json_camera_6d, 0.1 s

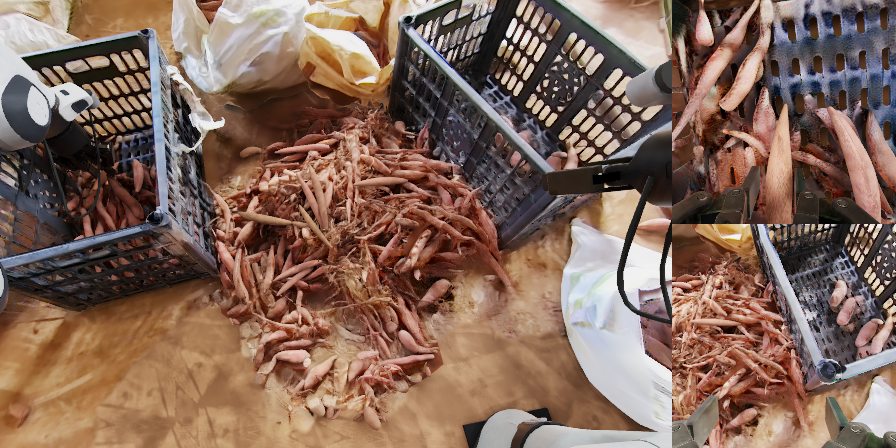R 314 -61 472, -8 -6 99, 98 -16 7, 88. L -557 -124 870, 3 42 91, 99 -13 3, 32. Camera 801, -3 -42 -91
{"right": {"position": [0.314, -0.061, 0.472], "rotation": [-0.160, -0.985, -0.071, 0.984, -0.165, 0.072], "gripper": 0.088}, "left": {"position": [-0.557, -0.124, 0.870], "rotation": [-0.131, -0.897, 0.423, 0.991, -0.131, 0.030], "gripper": 0.032}}

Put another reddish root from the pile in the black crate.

{"right": {"position": [0.314, -0.061, 0.472], "rotation": [-0.160, -0.985, -0.071, 0.984, -0.165, 0.072], "gripper": 0.088}, "left": {"position": [-0.556, -0.130, 0.852], "rotation": [-0.131, -0.896, 0.424, 0.991, -0.131, 0.029], "gripper": 0.032}}
